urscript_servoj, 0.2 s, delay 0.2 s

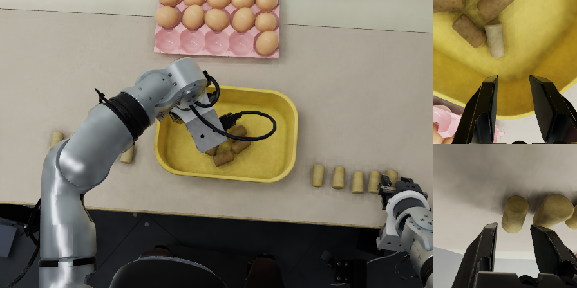R joints -63 -90 106 1 -72 2 -2, 285 -317 26, 63 0 -77, 1 100 0, 31. L joints -103 30 -105 40 -16 -16 -74, 343 55 76, 3 3 -100, -59 80 1, 28. Camera 85 -27 904, 25 3 -97, 13 -99 0
servoj([-1.1065, -1.5795, 1.8478, 0.0124, -1.2539, 0.0373, -0.0287]) # right
rq_move(160) # right
servoj([-1.8061, 0.5282, -1.8264, 0.7001, -0.2735, -0.2834, -1.2970]) # left
rq_move(168) # left

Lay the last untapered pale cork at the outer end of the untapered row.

servoj([-1.1355, -1.6870, 1.8514, -0.0803, -1.2672, -0.0192, -0.0201]) # right
rq_move(186) # right
servoj([-1.7805, 0.4681, -1.8095, 0.7680, -0.3106, -0.1863, -1.2977]) # left
rq_move(166) # left
